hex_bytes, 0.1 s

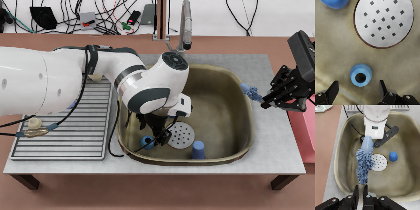R 281 556 385, -57 82 0, 1 0 100, 12. L -29 800 415, -20 98 -7, 63 7 -77, 74. Camera 873, 0 83 56, 100 0 0

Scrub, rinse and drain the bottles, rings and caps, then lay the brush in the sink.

800800800800800800FFF7FC802874800800800293
